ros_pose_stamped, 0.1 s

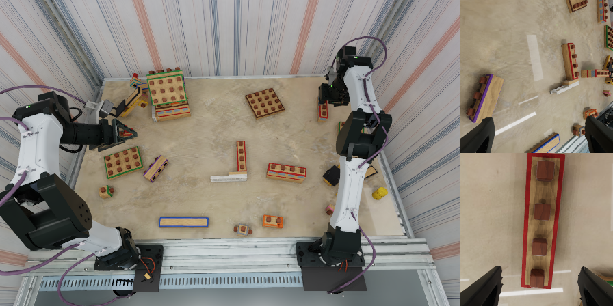R 537 -387 75, 23 -2 -97, -11 -99 0, 57. L 302 295 217, 33 -66 -67, -15 -74 65, 69. Camera -113 -6 845, 49 0 -87, -2 -100 -1
right_pose: {position: {x: 0.5368, y: -0.3867, z: 0.0745}, orientation: {x: 0.992, y: -0.053, z: 0.118, w: 0.005}}
right_gripper: {position: 0.0567}
left_pose: {position: {x: 0.3023, y: 0.2951, z: 0.2168}, orientation: {x: 0.914, y: -0.009, z: 0.186, w: 0.360}}
left_gripper: {position: 0.0692}

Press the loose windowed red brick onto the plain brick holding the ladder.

right_pose: {position: {x: 0.5496, y: -0.3857, z: 0.0692}, orientation: {x: 0.988, y: -0.086, z: 0.129, w: 0.008}}
right_gripper: {position: 0.0577}
left_pose: {position: {x: 0.3023, y: 0.2950, z: 0.2169}, orientation: {x: 0.914, y: -0.009, z: 0.186, w: 0.360}}
left_gripper: {position: 0.0699}
